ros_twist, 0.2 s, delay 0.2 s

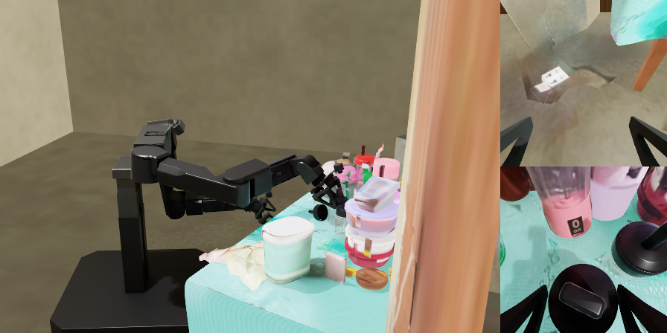R 779 -331 85, 62 -39 -68, -53 -85 0, 72. L 616 261 -244, 86 8 -50, 0 -99 -15, 99. Base. Camera 397 -2004 832, 4 94 -34, 100 -5 0

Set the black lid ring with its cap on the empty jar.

right_twist: {linear: {x: -0.002, y: -0.003, z: 0.030}, angular: {x: 0.00, y: -0.04, z: -0.03}}
right_gripper: {position: 0.073}
left_twist: {linear: {x: 0.000, y: 0.000, z: 0.000}, angular: {x: 0.00, y: 0.00, z: 0.00}}
left_gripper: {position: 0.099}
cmd_vel: {linear: {x: 0.000, y: 0.000}, angular: {z: 0.00}}
